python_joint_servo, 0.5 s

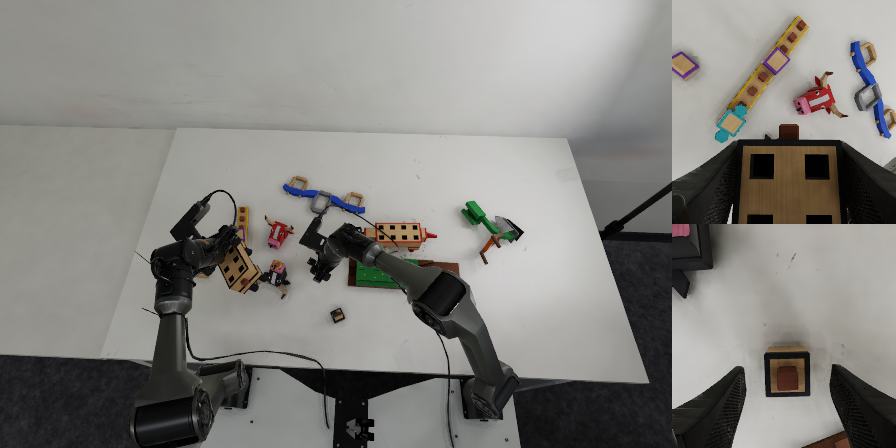R joints 49 127 -99 6 50 -20, 314 94 38, 11 25 -96, 91 -41 0, 61. L joints 14 65 -55 -15 56 -28, 277 317 208, 50 -7 -86, 62 -67 41, 63. Camera -81 34 996, 48 3 -88, 4 -100 -1
right.servo_j([0.855, 2.217, -1.723, 0.101, 0.878, -0.346])
right.gripper.move(0.061)
left.servo_j([0.236, 1.139, -0.955, -0.254, 0.980, -0.493])
left.gripper.move(0.063)

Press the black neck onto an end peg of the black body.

right.servo_j([0.857, 2.252, -1.725, 0.108, 0.844, -0.352])
right.gripper.move(0.060)
left.gripper.move(0.022)
